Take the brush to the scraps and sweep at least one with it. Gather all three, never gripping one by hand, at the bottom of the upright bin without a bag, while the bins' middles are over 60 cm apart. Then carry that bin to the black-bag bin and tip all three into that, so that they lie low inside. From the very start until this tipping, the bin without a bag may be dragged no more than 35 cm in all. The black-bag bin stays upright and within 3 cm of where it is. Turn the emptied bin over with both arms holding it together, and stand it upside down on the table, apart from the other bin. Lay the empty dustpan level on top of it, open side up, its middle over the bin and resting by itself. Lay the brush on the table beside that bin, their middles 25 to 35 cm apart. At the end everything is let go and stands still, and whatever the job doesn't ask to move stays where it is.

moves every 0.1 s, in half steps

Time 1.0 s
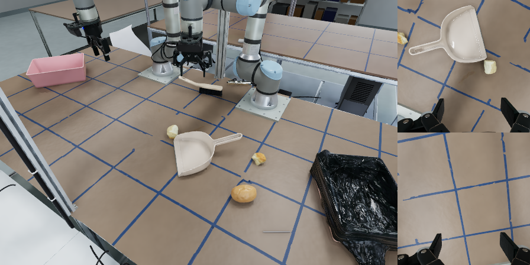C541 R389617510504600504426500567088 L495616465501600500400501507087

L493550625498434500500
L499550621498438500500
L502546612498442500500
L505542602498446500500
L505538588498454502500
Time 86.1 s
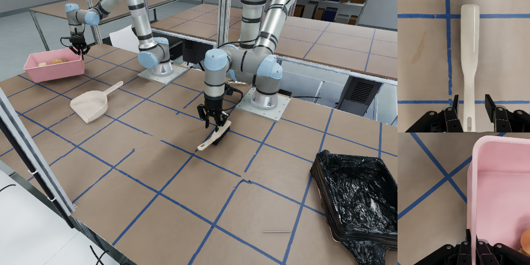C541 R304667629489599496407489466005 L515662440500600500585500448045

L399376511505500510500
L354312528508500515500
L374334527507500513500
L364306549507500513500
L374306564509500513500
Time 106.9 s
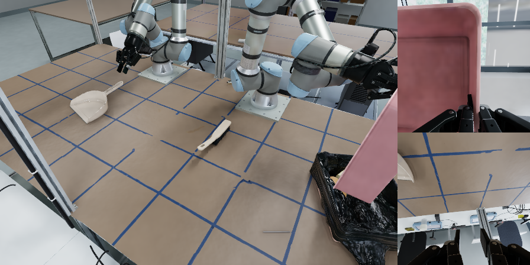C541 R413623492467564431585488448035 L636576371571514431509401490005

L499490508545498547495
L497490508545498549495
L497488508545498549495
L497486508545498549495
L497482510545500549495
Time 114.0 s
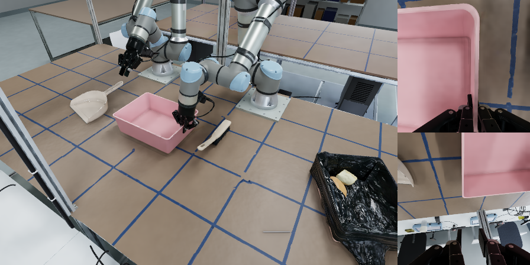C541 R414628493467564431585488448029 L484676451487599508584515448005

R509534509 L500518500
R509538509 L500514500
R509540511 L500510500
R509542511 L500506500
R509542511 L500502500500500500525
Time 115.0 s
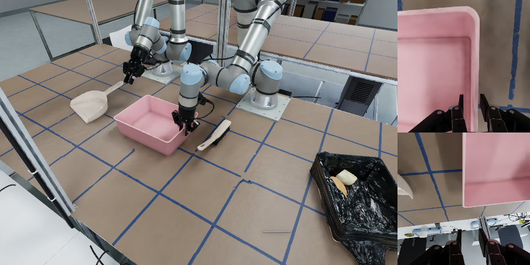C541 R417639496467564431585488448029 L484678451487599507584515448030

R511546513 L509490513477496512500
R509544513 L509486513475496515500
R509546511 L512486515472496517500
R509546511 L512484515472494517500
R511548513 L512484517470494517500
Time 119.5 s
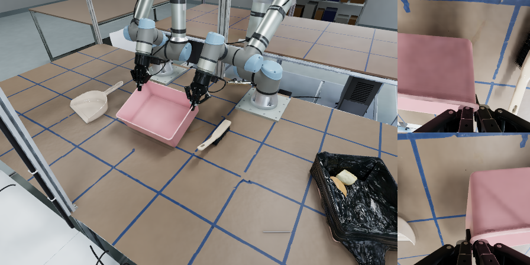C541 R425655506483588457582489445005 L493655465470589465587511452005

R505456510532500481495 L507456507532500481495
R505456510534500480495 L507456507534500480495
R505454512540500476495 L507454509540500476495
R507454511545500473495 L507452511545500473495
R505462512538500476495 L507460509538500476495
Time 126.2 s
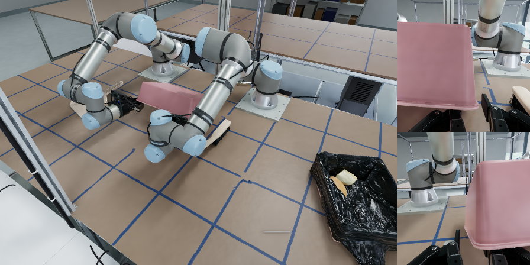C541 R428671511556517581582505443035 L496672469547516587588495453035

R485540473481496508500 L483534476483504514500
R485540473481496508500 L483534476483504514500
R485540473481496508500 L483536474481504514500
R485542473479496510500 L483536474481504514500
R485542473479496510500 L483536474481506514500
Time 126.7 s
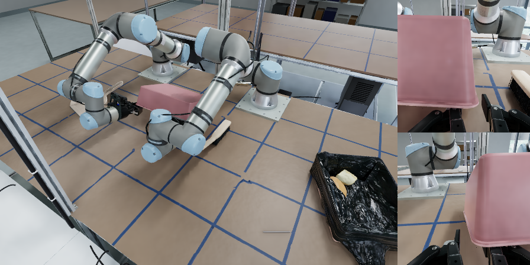C541 R425678507553527580583503444035 L494678466547527584588497452035

R488534477483496508500 L486530477485504512500
R488532477483496508500 L486528477485504512500
R485532475485496508500 L485528475485504512500
R485532473483494508500 L483530474485506512500
R483534472483494508500 L483530472483506514500
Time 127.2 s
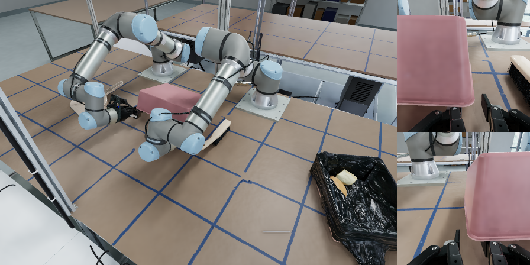C541 R423682504551536578584502445035 L492683462547535581587498451035

R485528475485496506500 L486524477487504511500
R485526473486496505500 L483524476489504509500
R485526471488496505500 L483522474491504507500
R483528470490496505500 L481522470491504507500
R485524475492496503500 L483520476492504505500
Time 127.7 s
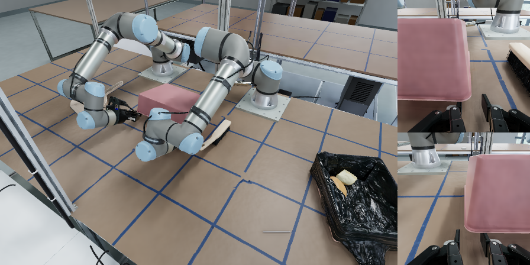C541 R420687500547544576585500447035 L489687458546543577586500449035

R485518471 L483514474494502505500
R482512468 L481508470
R480508464 L478504466
R478504462 L476500462
R478504462 L476500460
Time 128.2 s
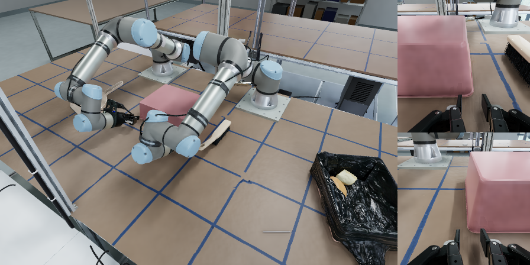C541 R418688495546546576586500448035 L486689453546546576585500448035

R476500460 L476494460
R476494460 L476490460
R476492462 L478488462
R481482470496502502500 L483478470496500502500
R486474477491502507500 L487470475490500505500
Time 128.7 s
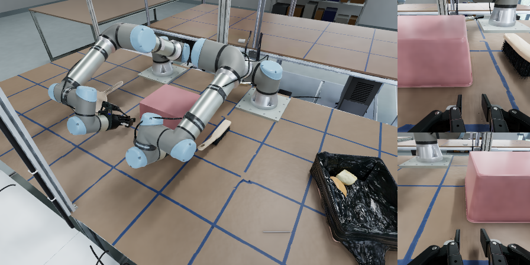C541 R414687489546546576586500448035 L483687448546546576585500448035

R490466485487500509500 L490462483485500510500
R493458487481500512500 L493454487481500510500
R493452489479500512500 L493448489479500512500
R495462492483500510500 L495458490483500510500
R497462494483500510525 L497458494483500510525
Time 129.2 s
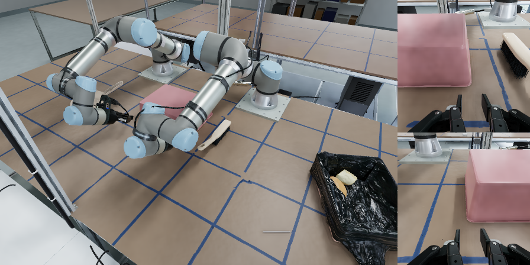C541 R413681487544555571585500448035 L481682445543555572585500448035

R500460496483500510525 L498456496483500510525
R500458498483500512525 L498454498481500512525
R500454498481500512525 L498450500479500512525
R500452498481500512518 L498448500479500512514
R500454498481500512500 L500450500481500510500
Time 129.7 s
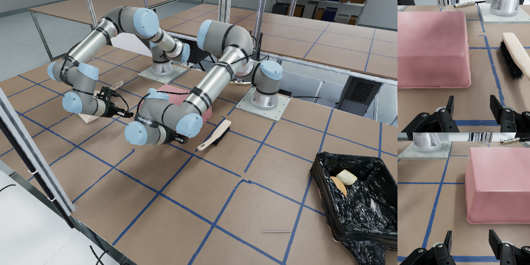C541 R412675487540564566585500448060 L481676445540564566586500448060

R502454498481500512528 L500450500481500510528
R502454500481500512528 L500450502481500510528
R502454500481500512528 L500450502481500512528
R502452500481500512527 L500448502479500512528
R502452502481500512520 L500448504479500512516
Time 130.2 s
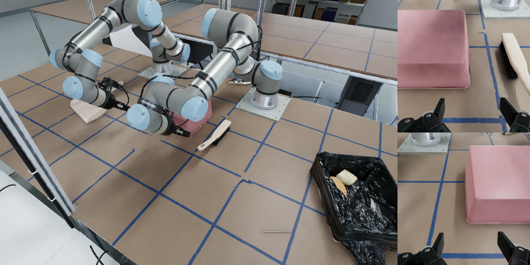C541 R412668487536572559585500448085 L481669445536572560586500448086

R502452502481500512505 L500448504481502512500
R502464502487500507500 L500460504485502510500
R502474500490500505500 L500472502490500505500
R502486500 L500482502494500503500
R502492500 L500488502
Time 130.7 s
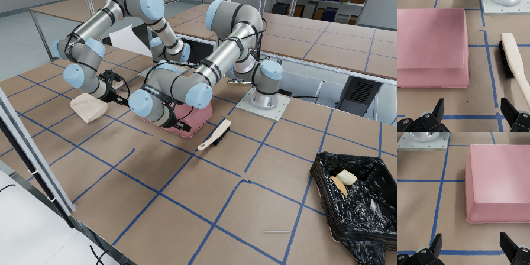C541 R413664487533577554585500448087 L481664445533577554585500448087

R502496500 L500492502
L500494502
L500494502
L500496502
hold
hold
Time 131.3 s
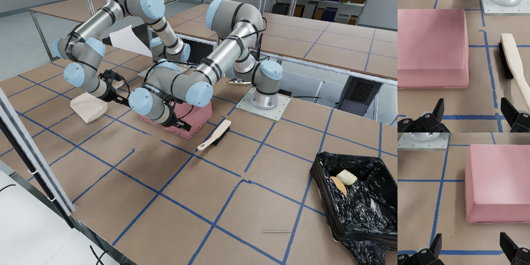C541 R413663487533578554585500448087 L481663445533577554585500448087

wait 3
R492500503
R475500511494502503500
R450500525486506505500
R420500547477510508500
R395500569469514513500
R373500594462516518500
R362502617456520523500
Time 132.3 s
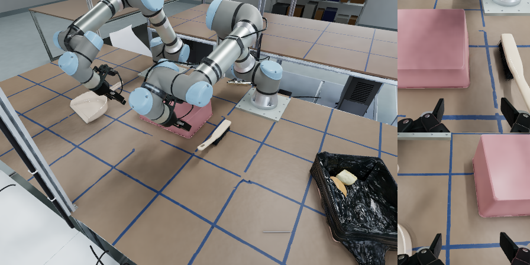C541 R401663494532585542582497444087 L481663445533577554585500448087

R360506640455520529500
R364510657453522533500
R377512670454522537500
R394516676458522539500
R412518676462522540500
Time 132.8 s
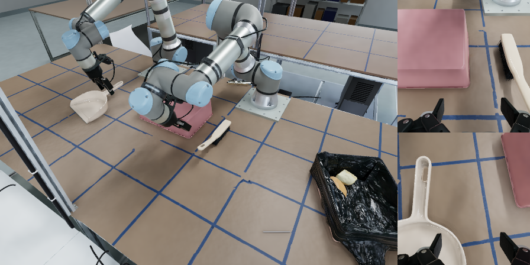C541 R381664517519597517576496435087 L481663445533577554585500448087

R431522668466520540500
R450522650472518537500
R465520626479514530500
R480516593484510524500
R488510562492508515500
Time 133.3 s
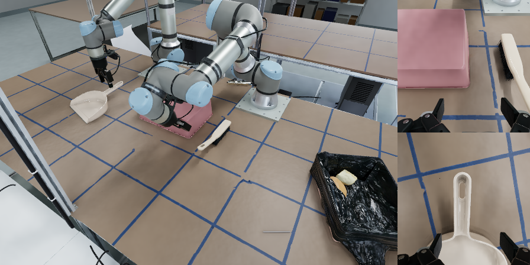C541 R374667538503600502571499430087 L481663445533577554585500448087

R494506535495504509500
R496504519
R497502510
R499502506
R498502504
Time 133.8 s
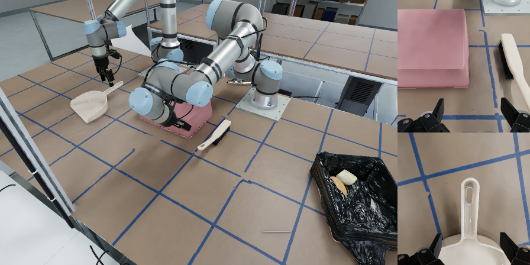C541 R373667541500600500570500429087 L481663445533578554585500448087

hold
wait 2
R498526500
R498572500
R500596500
R500586502
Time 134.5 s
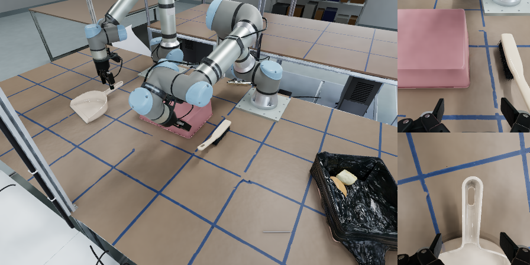C541 R373673541500600500570500429087 L481663445533577554585500448087

R502562502
R502536502
R502518500
R502508500
R500504500
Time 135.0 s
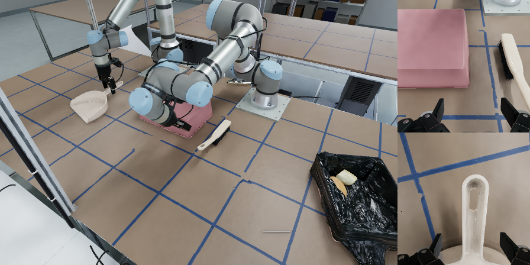C541 R373679541500600500570500429087 L481663445533577554585500448087

hold
hold
R500504500500500500460
R500504500500500500460
R502504500500500500460
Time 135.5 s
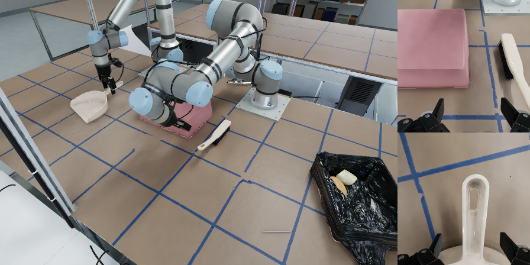C541 R373679541500600500570500429087 L481663445533577554585500448087

hold
R502502500500500500460
R502502500500500500460
R500502500500500500460
R500502500500500500460
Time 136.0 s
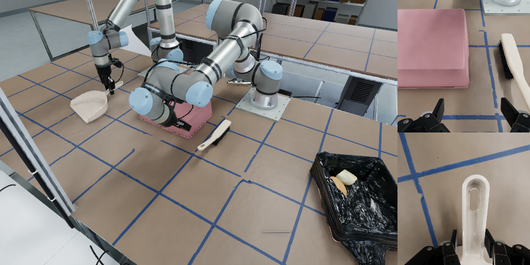C541 R373680541500600500570500429039 L481663445533577554585500448087

R500500500500500500460
R500500500500500500466
R500488500500500500470
R500476500502500500470
R502464500502500500470
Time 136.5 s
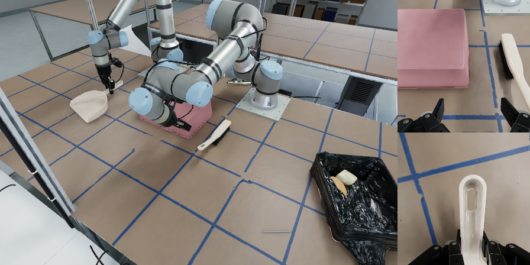C541 R373679542500600500570500429030 L481663445533577554585500448087

R500462498
R500458498
R500456498
R500454498
R500460498
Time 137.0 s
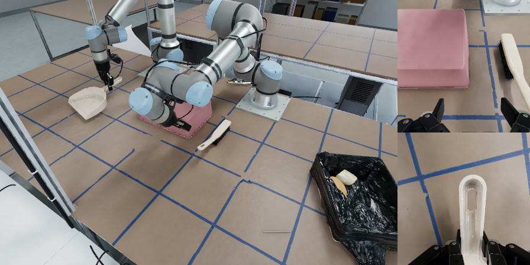C541 R373673542500600501570500429030 L481663445533577554585500448087

R500458498
R500456498
R500452498
R502458498
R502456498
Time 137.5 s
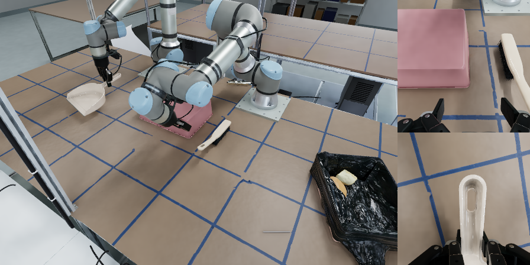C541 R373667542500600501570500429030 L481663445533577554585500448087

R502454498
R500452498
R500458498
R500456498
R500454500
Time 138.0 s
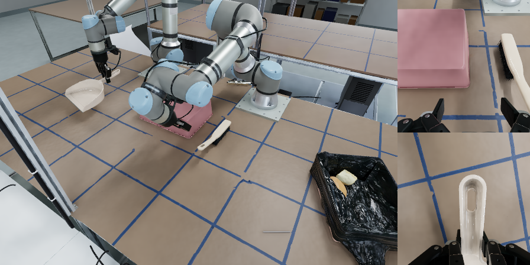C541 R373661541500600501570500429030 L481663445533577554585500448087

R500452500
R500458500
R500456500
R500456500
R500452498
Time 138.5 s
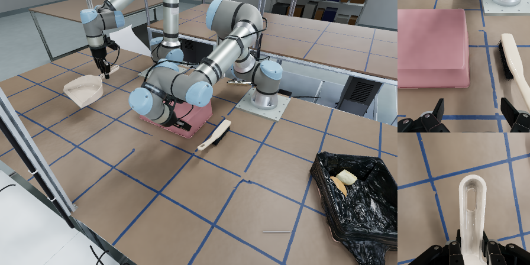C541 R373655542500600501570500429030 L481663445533577554585500448087

R500458498
R500468498
R500478500
R502488500
R502492500
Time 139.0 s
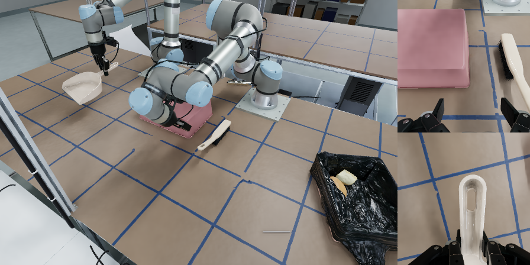C541 R373651542500600501570500429030 L481663445533577554585500448087

R500494500
R500496498
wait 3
R509498493
R531498475500498500490
R567498451500494500490
R611498424500492498490
R658498401500488498490
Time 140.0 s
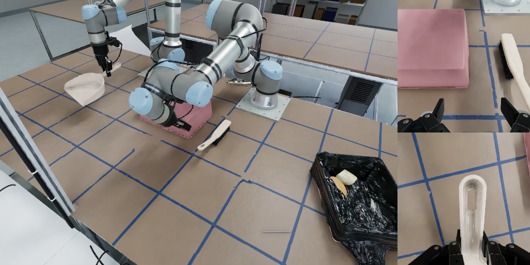C541 R380650536500600500571500430030 L481663445533577554585500448087

R707496386500486498490
R751496383500482500490
R706498412500486500490
R733498423500484500490
R755496439500484500490
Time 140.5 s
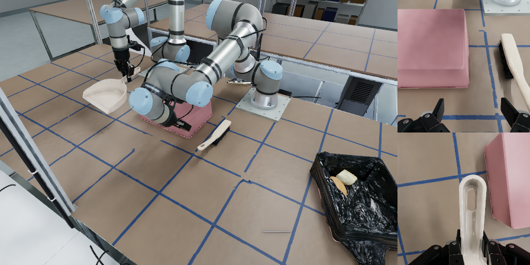C541 R412649521500600500576500436030 L481663445533577554585500448087

R707498456500486500490
R736496469500486500490
R752496487500484500490
R703498497500488500490
R716498511500486500490
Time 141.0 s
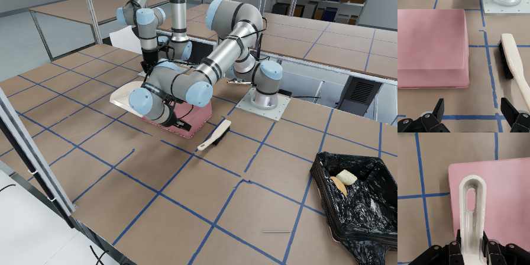C541 R447649516500600500581500442030 L481663445533577554585500448087

R714498526500486500490
R713498536500486500490
R691498542500488500490
R649498539500490500490
R597500528
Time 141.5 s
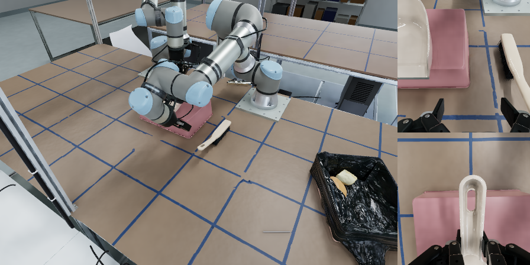C541 R474649520500600500585500447030 L481663445533577554585500448087

R556500518
R529500509
R515500504
R506500501
hold
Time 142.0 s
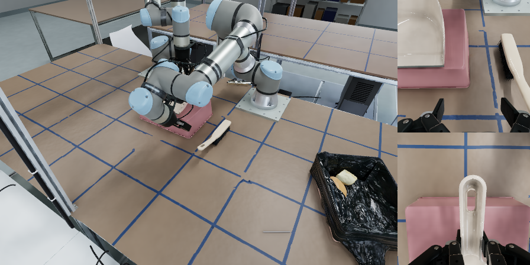C541 R481648522500600500585500448030 L481663445533577554585500448087

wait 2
R500512502
R500524502
R500534502
R500536502
R500532500
R500524500
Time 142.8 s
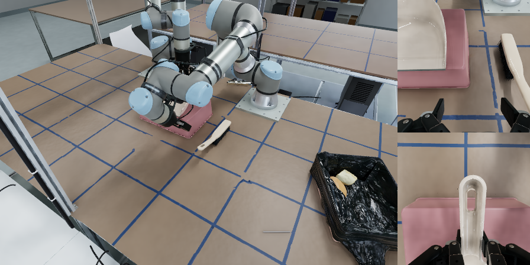C541 R481652522500600500586500448030 L481663445533577554585500448087

R500518500
R500512500
R500508500
R500504500500500500525
R500500500500500500525
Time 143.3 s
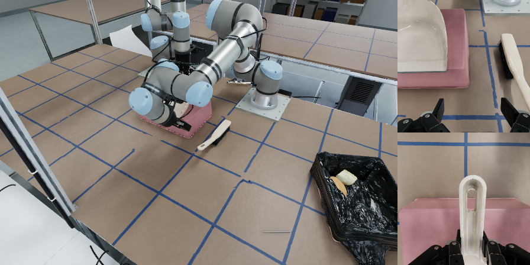C541 R481654522500600500586500448030 L481663445533577554585500448087

R500500500500500500525
R500498502500500500525
R500486502500500500540
R500474502500500500540
R500462502500500500532
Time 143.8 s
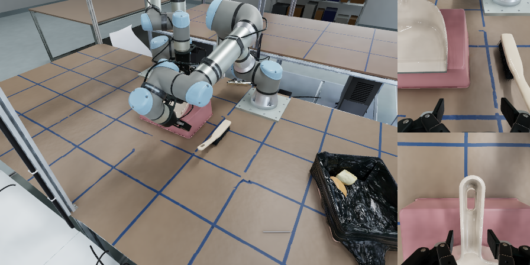C541 R481653522500600500586500448059 L481663445533577554585500448087

R500456500500500500532
R500452500500500500525
R500450500500500500511
R500448500
R500450500
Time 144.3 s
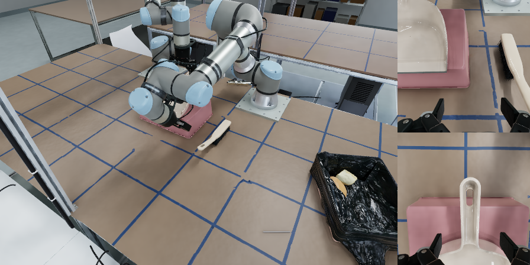C541 R481647522500600500586500448087 L481663445533577554585500448087

R500448500
R500448500
R500448500
R500448500
R500448502
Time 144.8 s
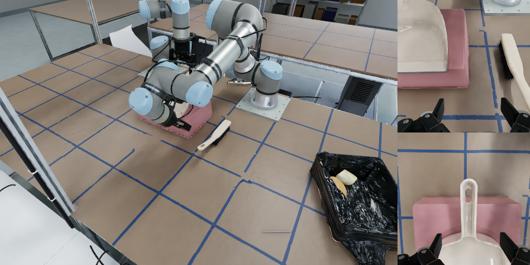C541 R481639522500600500586500448087 L481663445533577554585500448087

R500448502
R500448502
R500450502
R500460500
R500472500
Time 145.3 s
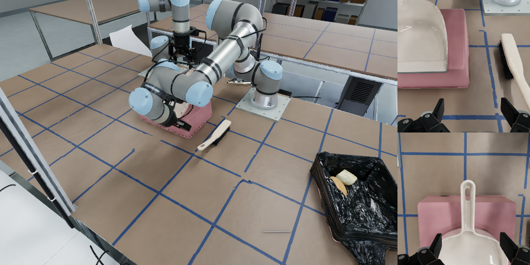C541 R481632522500600500586500448087 L481663445533577554585500448087

R500482500
R500490502
R500494502
R500496502
hold
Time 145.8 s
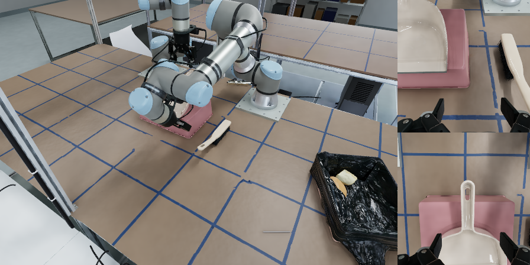C541 R481631522500600500586500448087 L481663445533577554585500448087

hold
hold
hold
hold
hold
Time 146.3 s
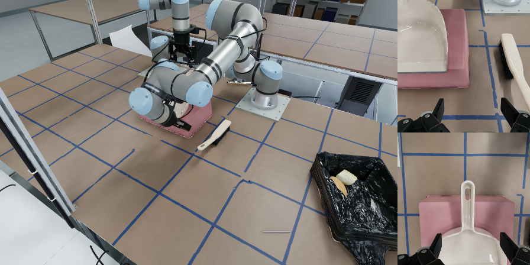C541 R481631522500600500586500448087 L481663445533577554585500448087

hold
hold
hold
hold
hold
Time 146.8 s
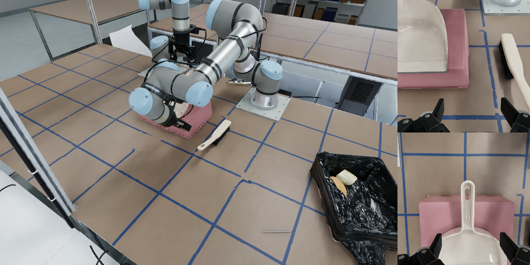C541 R481631522500600500586500448087 L481663445533577554585500448087

done
